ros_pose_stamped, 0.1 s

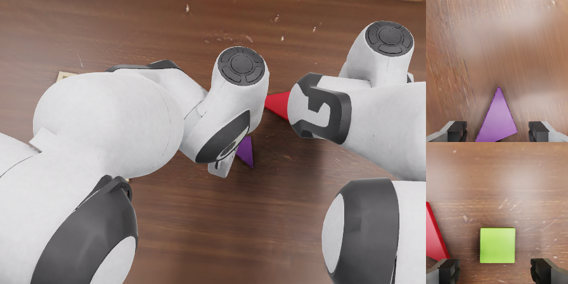R 579 -243 64, 0 -2 -100, -2 -100 2, 64. L 511 -31 58, 0 0 -100, 97 -23 0, 55. Camera 149 -34 1020, 34 4 -94, 12 -99 0
right_pose: {position: {x: 0.5788, y: -0.2427, z: 0.0637}, orientation: {x: 1.000, y: -0.010, z: -0.001, w: 0.008}}
right_gripper: {position: 0.0638}
left_pose: {position: {x: 0.5111, y: -0.0306, z: 0.0585}, orientation: {x: -0.784, y: -0.621, z: 0.001, w: 0.001}}
left_gripper: {position: 0.0549}

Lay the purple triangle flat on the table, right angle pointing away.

right_pose: {position: {x: 0.5818, y: -0.2447, z: 0.0557}, orientation: {x: 1.000, y: -0.013, z: -0.002, w: 0.003}}
right_gripper: {position: 0.0654}
left_pose: {position: {x: 0.5120, y: -0.0334, z: 0.0550}, orientation: {x: -0.782, y: -0.623, z: 0.001, w: 0.000}}
left_gripper: {position: 0.0551}
